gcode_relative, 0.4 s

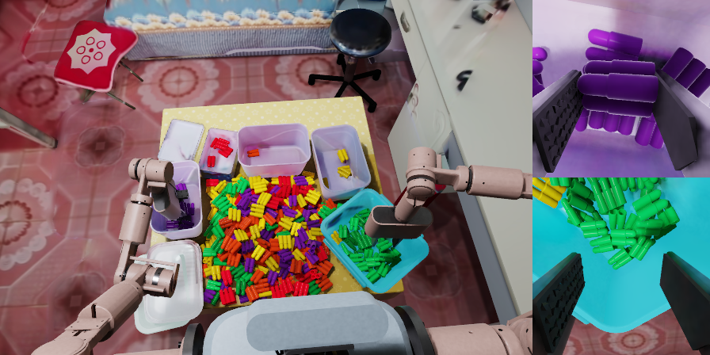R 312 -300 193, -6 1 -100, -11 -99 0, 53. L 526 323 52, 4 -15 -99, -98 -21 -1, 43. Camera 2 53 1297, 44 -2 -90, -8 -100 -1

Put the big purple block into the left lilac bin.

T1 G91 G1 X0.0 Y0.0 Z0.0 A0.0 B0.0 C0.0 S51.9
T2 G91 G1 X0.2 Y-0.4 Z0.2 A0.0 B0.0 C0.0 S53.6
